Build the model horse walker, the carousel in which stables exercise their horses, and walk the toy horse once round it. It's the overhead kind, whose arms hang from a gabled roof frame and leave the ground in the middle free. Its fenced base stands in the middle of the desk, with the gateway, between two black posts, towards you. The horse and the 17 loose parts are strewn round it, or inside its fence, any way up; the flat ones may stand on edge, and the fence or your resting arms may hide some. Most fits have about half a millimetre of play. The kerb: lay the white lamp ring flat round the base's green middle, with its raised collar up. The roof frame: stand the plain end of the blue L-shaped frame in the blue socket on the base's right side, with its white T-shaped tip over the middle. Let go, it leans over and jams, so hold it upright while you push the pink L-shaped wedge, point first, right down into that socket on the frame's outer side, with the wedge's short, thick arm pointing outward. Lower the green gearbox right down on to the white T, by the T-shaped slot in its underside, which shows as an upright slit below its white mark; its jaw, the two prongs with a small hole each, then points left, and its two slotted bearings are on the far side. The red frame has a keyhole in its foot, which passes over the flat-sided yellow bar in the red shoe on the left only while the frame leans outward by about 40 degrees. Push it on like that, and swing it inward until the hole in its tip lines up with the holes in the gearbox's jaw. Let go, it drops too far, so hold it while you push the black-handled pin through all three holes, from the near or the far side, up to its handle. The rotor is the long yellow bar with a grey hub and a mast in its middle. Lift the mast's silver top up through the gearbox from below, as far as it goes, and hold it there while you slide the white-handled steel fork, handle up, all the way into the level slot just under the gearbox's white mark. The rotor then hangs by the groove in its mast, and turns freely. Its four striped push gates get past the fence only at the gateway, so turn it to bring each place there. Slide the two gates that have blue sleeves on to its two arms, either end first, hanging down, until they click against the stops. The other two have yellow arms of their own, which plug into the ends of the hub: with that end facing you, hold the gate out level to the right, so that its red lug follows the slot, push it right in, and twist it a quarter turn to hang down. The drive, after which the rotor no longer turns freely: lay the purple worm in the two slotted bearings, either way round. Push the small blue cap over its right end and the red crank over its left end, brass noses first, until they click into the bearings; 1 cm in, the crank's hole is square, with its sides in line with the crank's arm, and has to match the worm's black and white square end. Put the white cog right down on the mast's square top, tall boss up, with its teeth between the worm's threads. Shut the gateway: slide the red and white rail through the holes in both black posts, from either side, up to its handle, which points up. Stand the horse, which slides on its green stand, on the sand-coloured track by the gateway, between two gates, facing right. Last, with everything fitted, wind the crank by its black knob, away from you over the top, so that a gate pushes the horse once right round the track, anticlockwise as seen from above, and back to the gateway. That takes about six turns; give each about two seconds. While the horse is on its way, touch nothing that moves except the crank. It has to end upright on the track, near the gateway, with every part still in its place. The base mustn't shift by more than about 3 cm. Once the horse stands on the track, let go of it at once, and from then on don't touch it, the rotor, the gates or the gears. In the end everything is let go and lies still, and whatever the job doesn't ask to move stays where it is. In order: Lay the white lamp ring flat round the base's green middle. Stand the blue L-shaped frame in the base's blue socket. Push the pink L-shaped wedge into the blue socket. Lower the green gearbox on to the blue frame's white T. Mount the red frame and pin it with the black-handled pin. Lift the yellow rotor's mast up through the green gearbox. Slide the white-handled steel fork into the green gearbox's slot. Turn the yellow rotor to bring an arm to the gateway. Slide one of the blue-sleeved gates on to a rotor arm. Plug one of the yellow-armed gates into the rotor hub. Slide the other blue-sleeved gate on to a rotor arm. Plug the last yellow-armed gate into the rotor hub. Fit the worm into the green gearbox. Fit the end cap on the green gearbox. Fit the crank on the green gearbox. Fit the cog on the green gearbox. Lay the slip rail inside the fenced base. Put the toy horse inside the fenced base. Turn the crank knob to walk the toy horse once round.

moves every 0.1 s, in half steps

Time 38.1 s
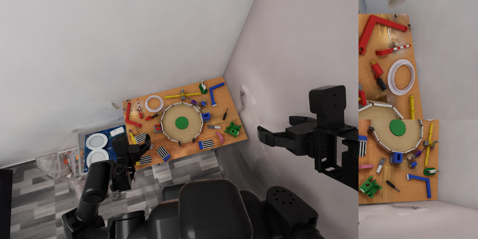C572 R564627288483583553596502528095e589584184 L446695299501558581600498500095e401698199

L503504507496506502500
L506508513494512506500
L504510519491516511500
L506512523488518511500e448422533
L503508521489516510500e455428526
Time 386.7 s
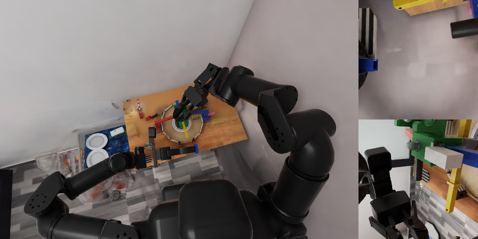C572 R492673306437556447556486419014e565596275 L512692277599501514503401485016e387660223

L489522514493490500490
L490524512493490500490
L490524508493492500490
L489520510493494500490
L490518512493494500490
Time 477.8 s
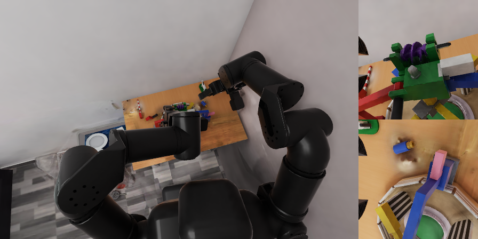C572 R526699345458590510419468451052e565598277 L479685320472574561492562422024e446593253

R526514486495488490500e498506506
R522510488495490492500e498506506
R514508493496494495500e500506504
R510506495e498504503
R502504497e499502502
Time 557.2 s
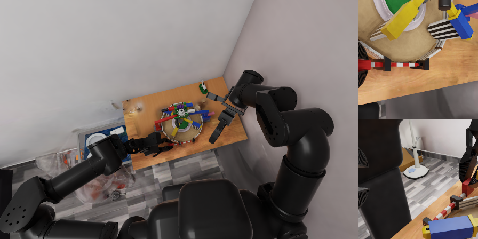C572 R531694286454550427536586536024e566599277 L484719286569571514521500402012e385644221

L506500502
L506500502503500499490
L504500500
L504500500
L506500502
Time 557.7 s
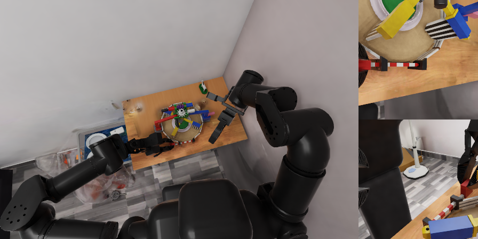C572 R531694286454550427536586536024e566599277 L486719287569571515521501402012e386644222

L509500501
L506500502
L506500502
L504500500
L504500500
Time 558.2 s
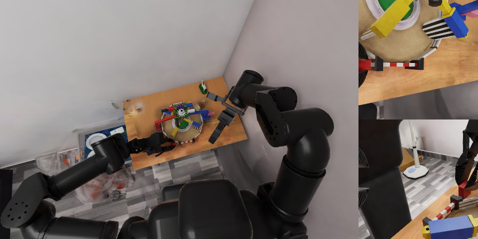C572 R531694286454550427536586536024e566599277 L487719287569571515521501402012e386644224

L506500502
L506500502
L506500502
L506500502
L504500500
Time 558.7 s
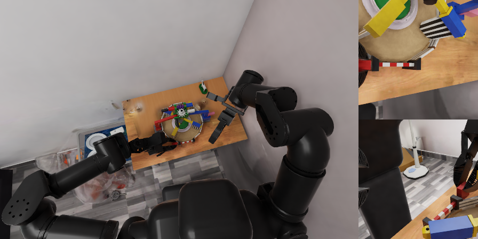C572 R531694286454550427536586536024e566599277 L489719287569571515521501402012e387643226

L506500502
L506500502
L506500502
L506500502
L506500502
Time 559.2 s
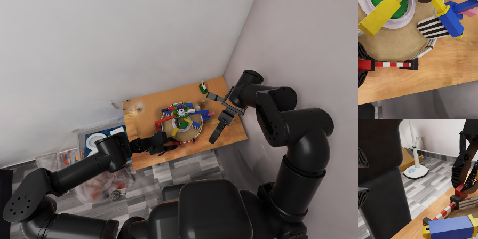C572 R531694286454550427536586536024e566599277 L490719288569571515521501402012e387643228

L504500500
L500500500
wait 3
L500500500500500500514
L500500500500500500514
L500500500500500500512
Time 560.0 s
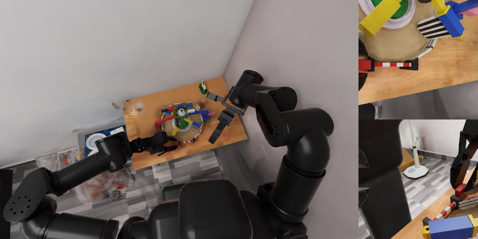C572 R531694286454550427536586536024e566599277 L490719288569571515521501402022e387643228

L500500500500500500505
hold
hold
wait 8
R502502501502498501500e500500500
R511502505508492498500e500494496
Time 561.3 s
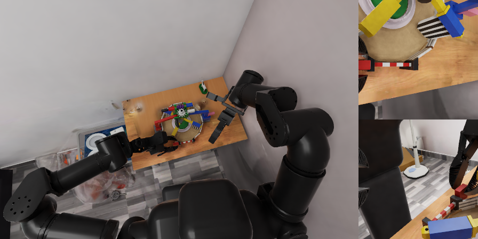C572 R532695286455551427536585537024e566598277 L490719288569571515521501402025e387643228

R524504511515486495500e503486488
R532502521525482495500e506478480
R541502529533476493500e507472474
R550498537539470492500e508466465
R555492547543466492500e509462460
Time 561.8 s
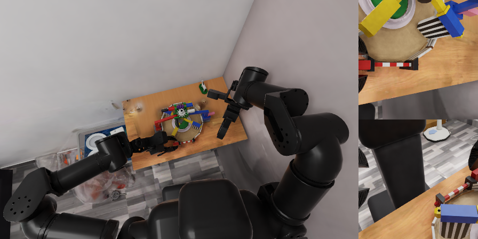C572 R543696293475573436529568567024e567592271 L490719288569571515521501402025e387643228

R556484560550462492500e512460453
R557474570553456491500e511458445
R551462576556454491500e512458441
R543450580558452492500e513458435
R534436579556448494500e517460430
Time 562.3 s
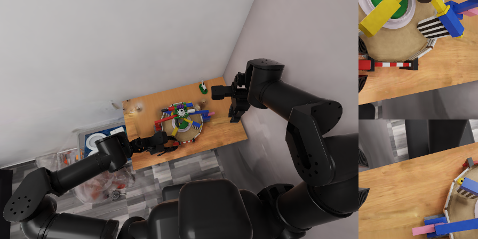C572 R556687313502597476496524597024e570582256 L490719288569571515521501402025e387643228

R525426576555446493500e517464425
R514416566553444491500e517468423
R501410553550442492500e518470417
R493408536548442493500e519476415
R487410520543444492500e519480412
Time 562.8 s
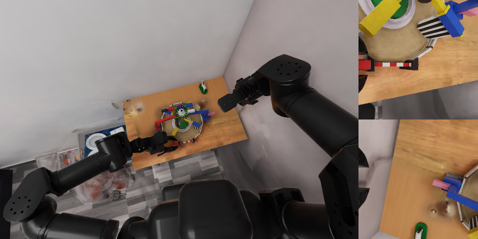C572 R558666328509596527445482582024e575574236 L490719288569571515521501402025e387643228

R482414502539444492500e518486414
R481422485533446490500e519492415
R483432470526448489500e517496418
R484444461523452491500e517502423
R490454453518456490500e517506425
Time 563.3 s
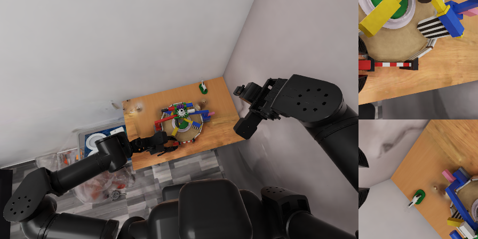C572 R553649322497585552412473539024e579573216 L490719288569571515521501402025e387643228

R497466446513460487500e516508432
R501474443510464488500e512510437
R504482446508470488500e512512444
R508488451505476489500e513512451
R508494458503480492500e509512460
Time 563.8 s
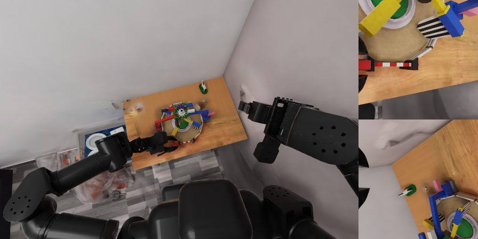C572 R554644309490582556402482510024e583576202 L490719288569571515521501402025e387643228

R508496465502484494500e506510468
R508496472502490494500e506508475
R505498484500494496500e503506485
R502500494e500502496
hold
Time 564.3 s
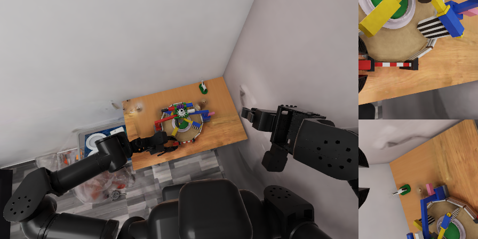C572 R555644304489582556401485503024e583577198 L490719288569571515521501402025e387643228

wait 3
R501500503e500500500
R503502509502498497500e497498508
R506506520503494492500e494494517
R508514529500490488500e492490528
R508518536503486485500e489488538
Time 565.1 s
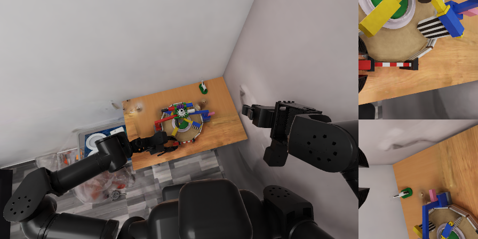C572 R557645309492582557400492497024e582576202 L490719288569571515521501402025e387643228

R508520543503482481500e488488545
R505524548501480479500e485488552
R500530555500474478500e483488560
R495536556499470476500e481490566
R490540556499466476500e481494571
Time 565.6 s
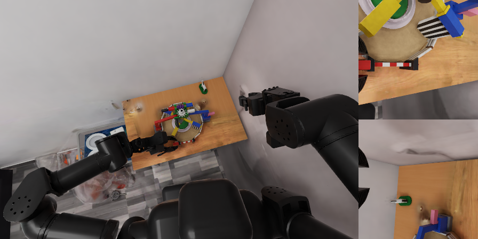C572 R558652322495582557405513473024e578573216 L490719288569571515521501402025e387643228

R481546555496460476500e481496574
R475554550492456476500e480500580
R466562545489454476500e478506581
R462568537489452476500e478510581
R460576529485448479500e480516580
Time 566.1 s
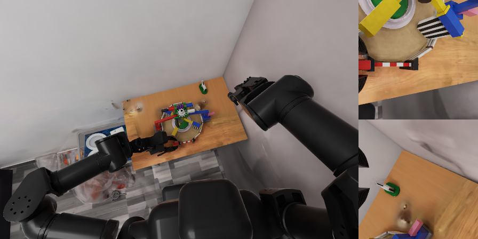C572 R551667334492587548430529435024e573574236 L490719288569571515521501402025e387643228

R456582520482448479500e477520580
R457584511480450480500e478524579
R458586499477448480500e480528575
R464586493477450480500e481532571
R468584487478452483500e481534566
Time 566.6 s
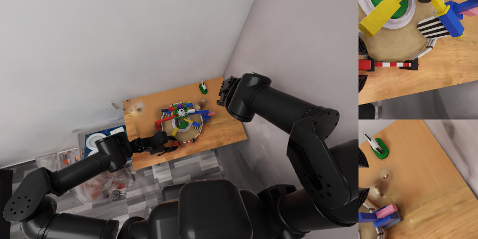C572 R542687335491596526475523406024e568581254 L490719288569571515521501402025e387643228

R473578480476456485500e483534560
R477574476476460485500e484534554
R480566475480462487500e486534548
R487558475482468488500e490530541
R492550478483474489500e490528534
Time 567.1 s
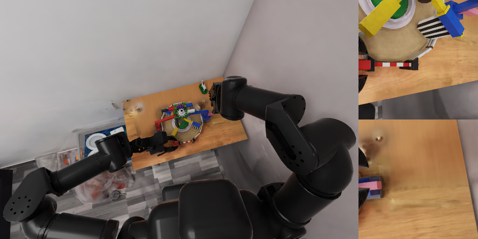C572 R538702330498600508508508401024e565588266 L490719288569571515521501402025e387643228

R492540483487478491500e492524528
R494528487490484493500e494518520
R495516492494490498500e498510511
R498508496e498504503
R501504498
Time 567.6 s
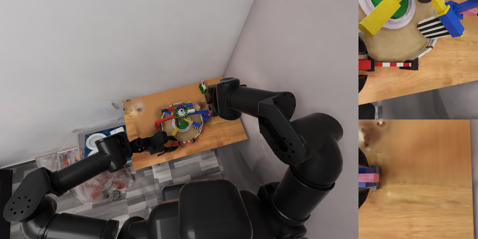C572 R537708327502600501521500402024e564592270 L490719288569571515521501402025e387643228

hold
hold
hold
R499502497500500500482
R500502500500500500482
R500500500500500500487
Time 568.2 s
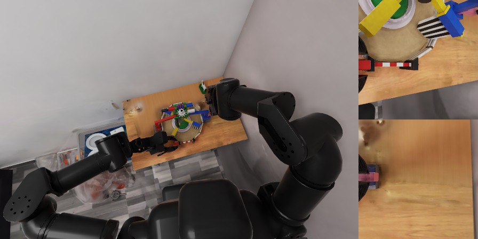C572 R537709327502600500521500402009e564592270 L490719288569571515521501402025e387643228

hold
hold
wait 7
R497506501e500504504
R493520500e500512514
R491524499e501516517
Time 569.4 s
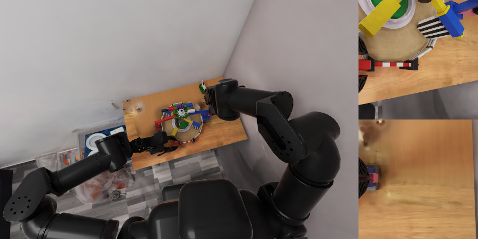C572 R537710327502600501521500402002e564593271 L490719288569571515521501402025e387643228

R495514497e501510510
R496510495
R498508496
R498508496
R498508496
R498508496
R498508496
R498506496
R498506496
R498506496
R498506496
R498506496e498504503
R498508496e500504504
R498510496e500504504
R498510496e500504504
R498508496
R499508494
R499508494
R498508496
R498508496
R499508494
R499508494
R498508496
R502492497e499496494
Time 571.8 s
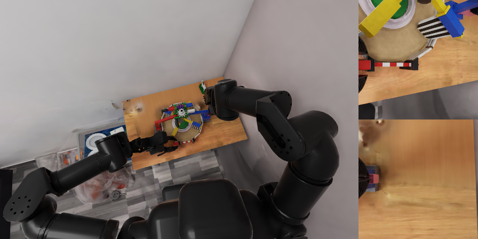C572 R536711327502600501521500402002e564593272 L490719288569571515521501402025e387643228

R513462499e502478478
R519448500e503472469
R511468505e502484482
R503492499
hold
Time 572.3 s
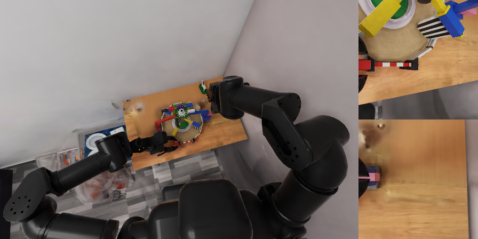C572 R538704327502600501521500402002e564590268 L490719288569571515521501402025e387643228

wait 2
L492494502498498503500e499496497
L470482502493494510500e497484486
L452462500490490515500e495474475
L444450495489488517500e494472465
L448448488493490515500e494474465
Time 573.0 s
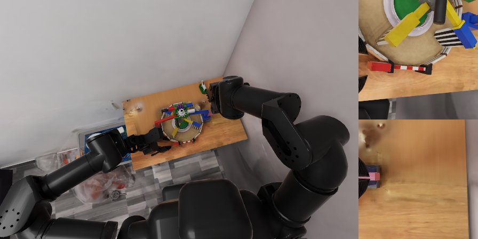C572 R538704327502600500521500402002e564590268 L480713286559580513528495404025e387638224

L466462490496492509500e496484473
L487484494e498494489
L498496499
hold
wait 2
R500502500499504502500e500500500
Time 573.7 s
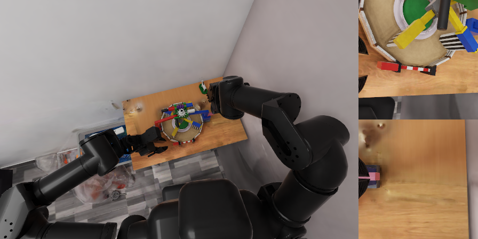C572 R538704327502600500520500402002e565590268 L477709285556582513531494405025e386636221

R497504498501514510500e504496498
R494504498502524518500e510492492
R493500500504534527500e515488488
R493496510507542530500e517488485
R501490520508548529500e519488486
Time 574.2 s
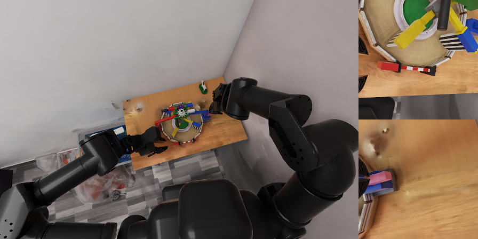C572 R535704328481598506490504401002e567587265 L477709285556582513531494405025e386636221

R506486528511548526500e519488486
R510484533511544524500e517488485
R515486529508536517500e512492489
R513492520506522509500e509496494
R507496507502508504500e505498496
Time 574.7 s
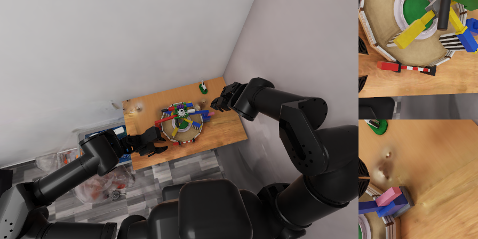C572 R537701334470593521460507409002e570585263 L477709285556582513531494405025e386636221

hold
hold
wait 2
R497502508502504501500e501502503
R491504525504512505500e497508512
R484510547506522509500e492516523
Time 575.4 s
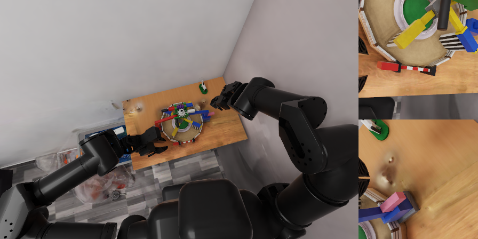C572 R536702338468591525453508412002e570587264 L477709285556582513531494405025e386636221

R482516565507532512500e488524533
R483522575509540513500e487532539
R487526580507544512500e487536542
R490530574505546510500e486540543
R496534569503546509500e486540541
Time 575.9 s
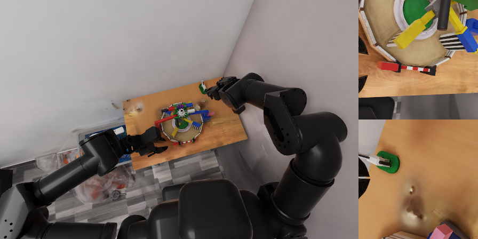C572 R533707357472586544421506439002e567594273 L477709285556582513531494405025e386636221

R500536555501542510500e486540536
R502534544500536507500e488536530
R502528530500528504500e490528522
R500518514498516503500e494518513
R500510504e498508506
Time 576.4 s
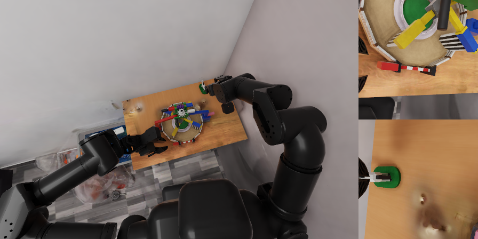C572 R533713366479584549408501461002e565601279 L477709285556582513531494405025e386636221

R499504502
hold
hold
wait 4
R500500500500500500531
R500500500500500500531
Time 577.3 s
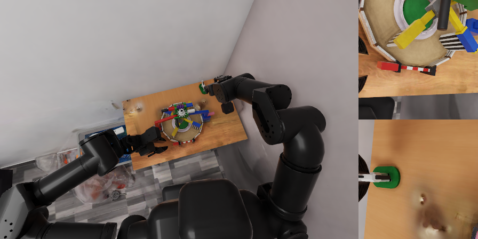C572 R533713366480585549408501461017e565601279 L477709285556582513531494405025e386636221

R500500500500500500523
R500500500500500500509
hold
hold
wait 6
R494522517e492522516
